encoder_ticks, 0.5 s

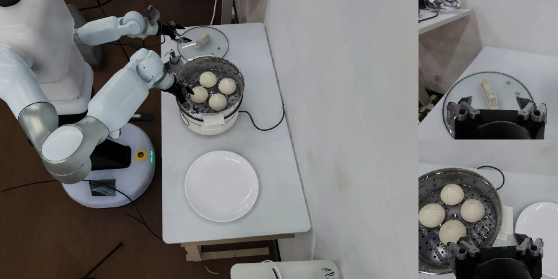R joints 32 36 -70 115 139 -27 62, 514 -164 264, 49 8 -87, 16 -99 0, 90. L joints 75 -84 -38 -113 -17 42 -19, 499 354 123, 78 29 -56, 33 -94 -2, 90. Camera 514 -785 1184, 4 45 -89, 100 -9 0
2410,2452,1250,3361,3629,1739,2755,90,2903,1087,1616,763,1859,2521,1834,90

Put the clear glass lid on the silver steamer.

2421,2256,1242,3381,3584,1675,2699,90,2768,1168,1732,837,1553,2522,1456,90
